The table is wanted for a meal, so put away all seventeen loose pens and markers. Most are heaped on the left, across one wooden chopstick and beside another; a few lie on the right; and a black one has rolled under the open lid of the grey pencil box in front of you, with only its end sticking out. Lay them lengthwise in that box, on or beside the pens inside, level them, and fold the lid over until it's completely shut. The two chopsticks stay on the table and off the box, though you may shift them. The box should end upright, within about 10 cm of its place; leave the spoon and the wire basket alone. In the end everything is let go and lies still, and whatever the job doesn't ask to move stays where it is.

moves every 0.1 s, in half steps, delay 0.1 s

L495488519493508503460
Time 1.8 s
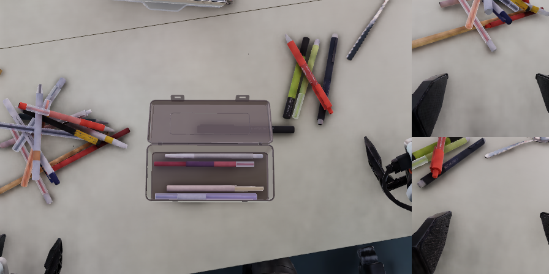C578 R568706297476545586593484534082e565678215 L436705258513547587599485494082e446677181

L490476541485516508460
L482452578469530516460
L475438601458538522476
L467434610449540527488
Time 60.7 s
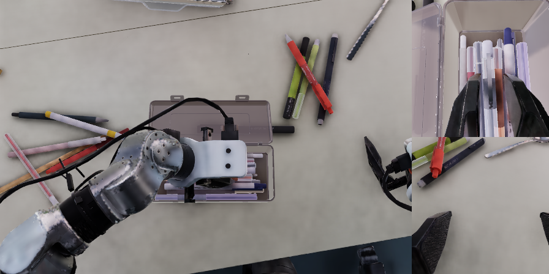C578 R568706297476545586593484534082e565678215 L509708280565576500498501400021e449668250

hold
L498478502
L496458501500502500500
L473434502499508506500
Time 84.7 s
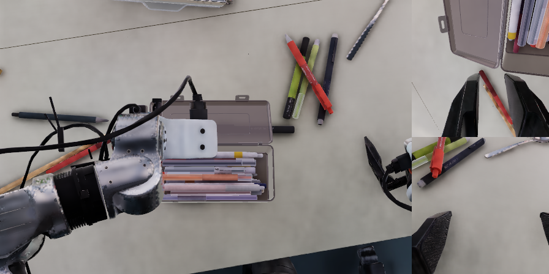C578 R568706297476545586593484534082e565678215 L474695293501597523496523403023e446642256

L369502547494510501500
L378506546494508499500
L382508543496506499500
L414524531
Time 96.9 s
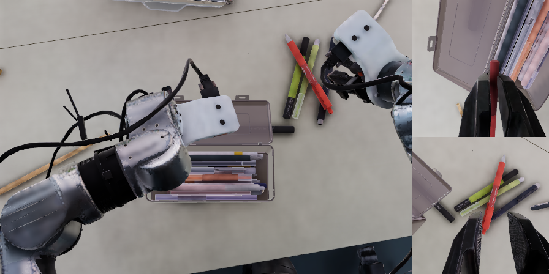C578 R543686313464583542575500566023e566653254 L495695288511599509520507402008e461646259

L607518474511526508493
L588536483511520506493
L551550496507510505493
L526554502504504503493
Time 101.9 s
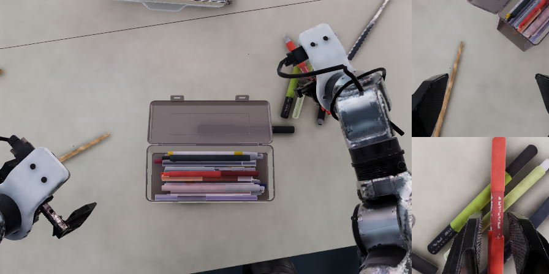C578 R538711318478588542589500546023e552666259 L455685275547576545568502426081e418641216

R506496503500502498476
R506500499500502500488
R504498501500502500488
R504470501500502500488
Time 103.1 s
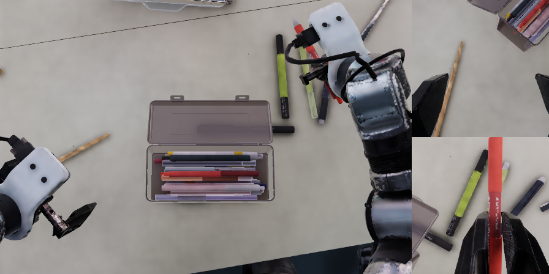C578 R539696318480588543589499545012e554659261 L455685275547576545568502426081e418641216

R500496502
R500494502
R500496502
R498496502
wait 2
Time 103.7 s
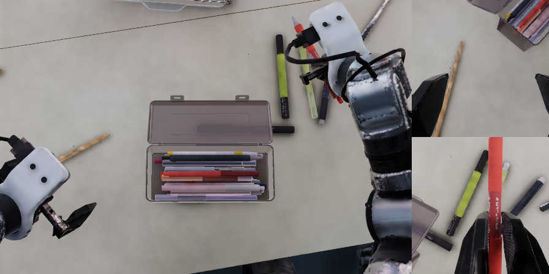C578 R539696318480588543589499545012e554658261 L455685275547576545568502426081e418641216

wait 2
R489500490500490498490
R477500478503480496490
R447502449503456490490
R424506426504438484490
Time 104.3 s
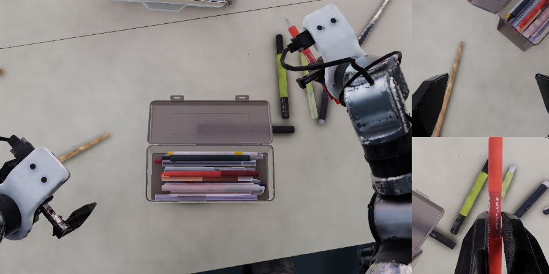C578 R535695315477588542584496554012e556659260 L455685275547576545568502426081e418641216

R403502408509420483490
R394504399511414483490
R391506394514412486490
R389506394516410488490
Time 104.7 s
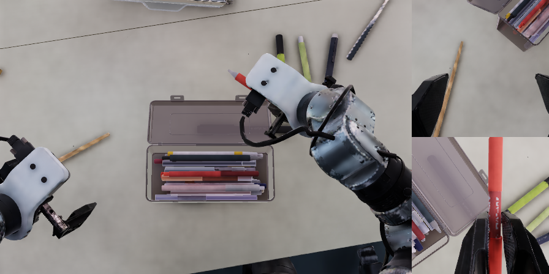C578 R520694302468588535553486584012e559660258 L455685275547576545568502426081e418641216

R405522405513422492490
R421538419511434494490
R449548450509458497490
R472554471506476499490e499514494
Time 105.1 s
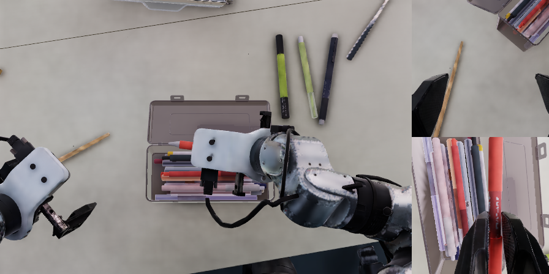C578 R504698287458587525510477597012e558661258 L455685275547576545568502426081e418641216

R489540490504490499514e503508494
R495526495500496500510
R498514498498500500507
R498508498
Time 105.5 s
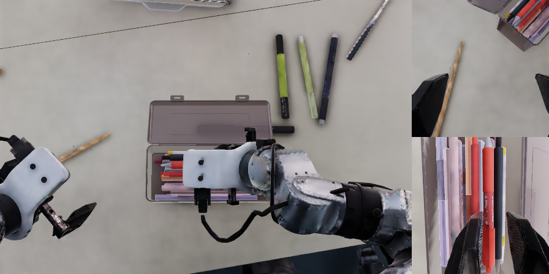C578 R501703284457587524501474597021e558662257 L455685275547576545568502426081e418641216

R500508498
R500506498
R500506500
R500506498
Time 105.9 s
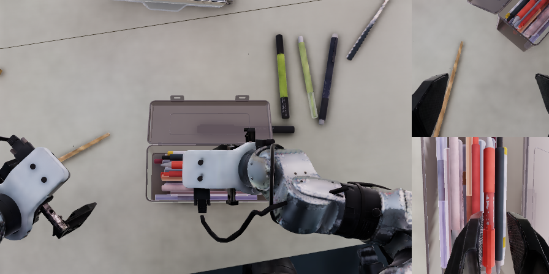C578 R501704284457587523502475597021e558663257 L455685275547576545568502426081e418641216

hold
hold
hold
hold
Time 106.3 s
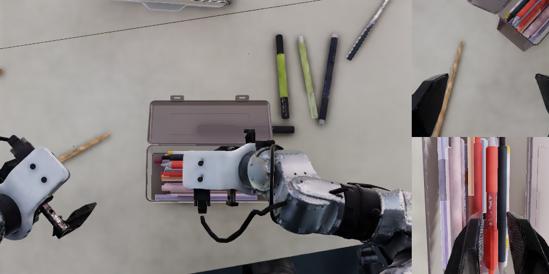C578 R501704284457587523502476597021e558663257 L455685275547576545568502426081e418641216

R502482502500502502500
R503466505
R517452519497520504500
R531446533495534507500
R556462557490560513500
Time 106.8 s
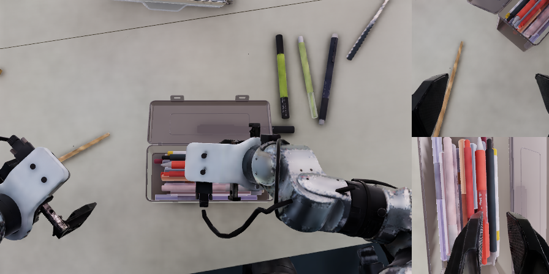C578 R504698287458587526512476596021e558662257 L455685275547576545568502426081e418641216

R574478574489578517500
R587492590489594521500
R593494595492600523500
R600494598496602524500
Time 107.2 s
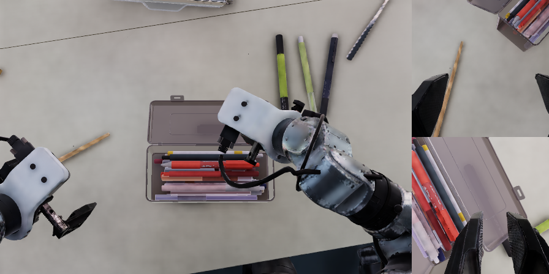C578 R516696301465584541560486579021e556666256 L455685275547576545568502426081e418641216

R604496599501604522500
R592504585501592522500
R580510575503584523500
R562522560506562513500
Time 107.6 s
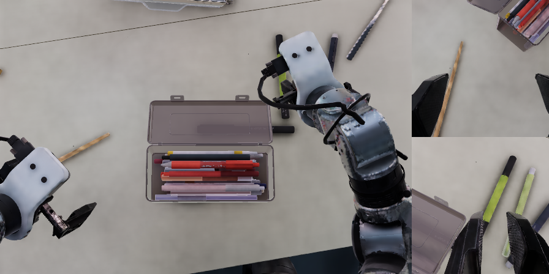C578 R532698316484581557595497532021e551670256 L455685275547576545568502426081e418641216

R546536543507542507500
R525524524506520501500
R508510511504508501500
R499496506
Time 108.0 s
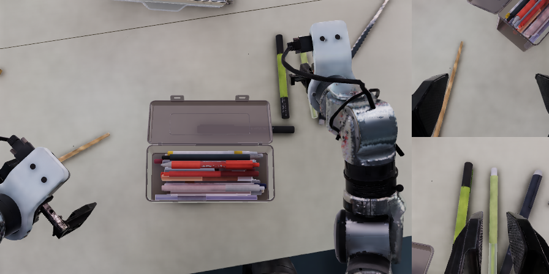C578 R538703320493579560599499513021e548673256 L455685275547576545568502426081e418641216

R495494503
R496494501
R496494501
R496494501
R496496501
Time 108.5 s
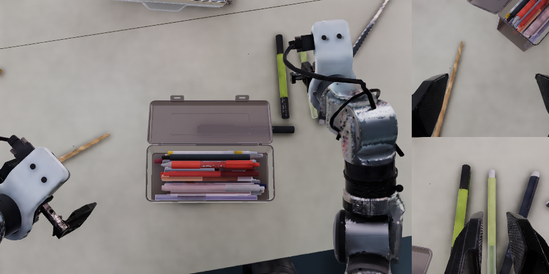C578 R539703321493579561599499512021e547673256 L455685275547576545568502426081e418641216

R496496501
hold
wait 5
R500524500
R498548500
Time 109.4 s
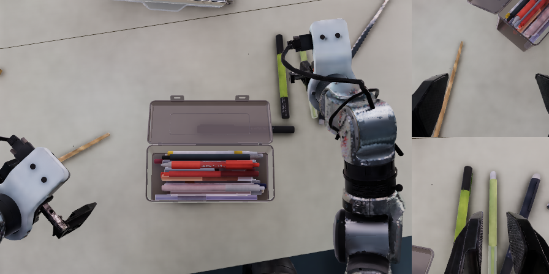C578 R538703321493578562599499513021e547673255 L455685275547576545568502426081e418641216

R500562500
R500562500
R504540501
R504526499
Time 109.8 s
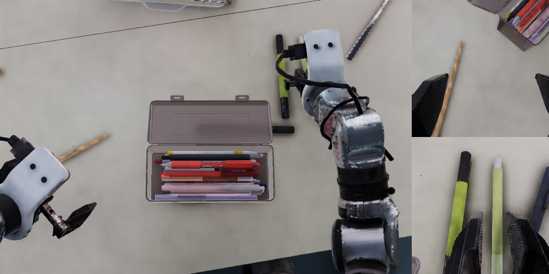C578 R537712321492578562599499513021e547675253 L455685275547576545568502426081e418641216

R504514499
R505512497
R503510494498502498478
R503506494496502497478
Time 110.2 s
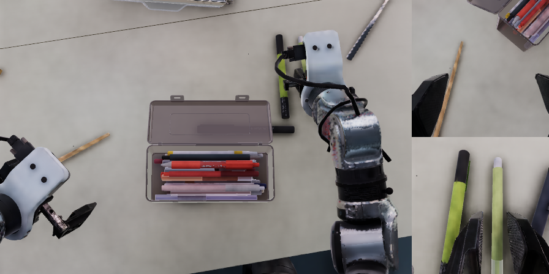C578 R538712322493578563599499513010e547675253 L455685275547576545568502426081e418641216

R503506494496502499490
R503508492496502499491
R503474494498502500491
R503440494
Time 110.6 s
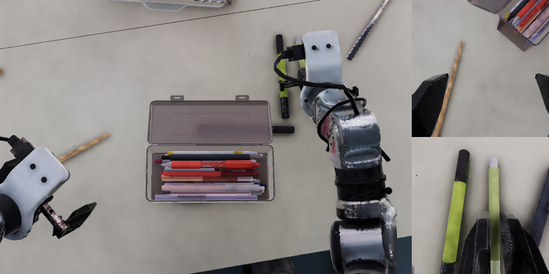C578 R538712321494578562599498513009e547674254 L455685275547576545568502426081e418641216

R501408496
R502396498
R503436494
R505480491
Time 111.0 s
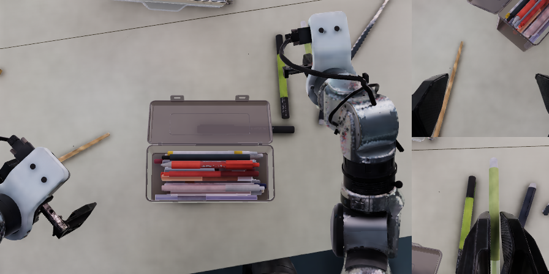C578 R537695322493578563599498513009e546671258 L455685275547576545568502426081e418641216

R505504493
R502502498
R504504499
R504504499
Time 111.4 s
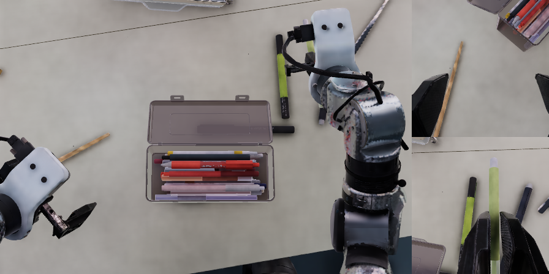C578 R537695321494578562599498513009e546670258 L455685275547576545568502426081e418641216

R502504498
R502504498
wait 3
R488500486500486502491
R474500474500474502491
R438498440499442504491
